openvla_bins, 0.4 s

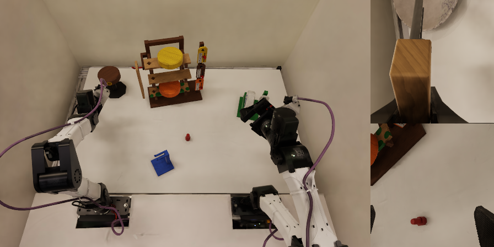R 241 -26 811, -6 -57 82, 77 50 40, 82. L -441 -44 997, -37 -27 89, 79 41 45, 15. Camera 964, 1 -50 -86

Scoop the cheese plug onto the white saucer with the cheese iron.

128 128 128 128 128 128 255 160 153 112 115 138 95 0
